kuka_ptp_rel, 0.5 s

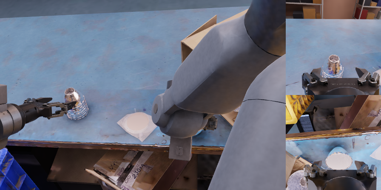R joints -119 -68 53 113 -19 -20 -31, 524 -188 48, 57 -7 -82, 11 99 -1, 85. L joints 17 -22 37 -119 -88 13 -35, 551 190 107, 80 -25 -55, -24 -97 10, 88. Camera -2 -204 719, 67 18 -72, 13 -98 -13

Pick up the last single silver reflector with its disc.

R: PTP_REL {A1 -0.55, A2 0.85, A3 0.60, A4 -0.25, A5 -0.94, A6 0.44, A7 -0.42}
R: GRIP(58.5)
L: PTP_REL {A1 15.04, A2 -6.19, A3 -8.40, A4 1.99, A5 -22.01, A6 -21.43, A7 18.22}
L: GRIP(90.4)
